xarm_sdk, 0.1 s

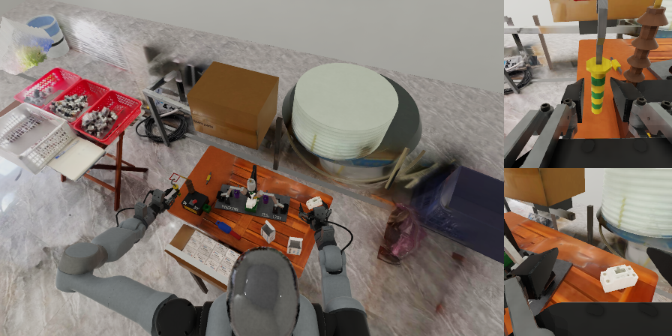R 542 -217 144, 95 14 -26, 15 -99 1, 98. L 615 420 106, 86 -40 -33, -42 -91 0, 33. Camera -110 4 1338, 57 3 -82, 3 -100 -2
right.set_servo_cartesian([541.7, -216.6, 144.2, 178.5, -74.7, 10.1])
right.set_gripper_position(850)
left.set_servo_cartesian([615.3, 420.1, 106.4, -179.8, -70.5, -25.0])
left.set_gripper_position(285)

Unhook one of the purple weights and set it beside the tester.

left.set_servo_cartesian([603.4, 424.7, 111.5, -180.5, -70.4, -24.5])
left.set_gripper_position(297)
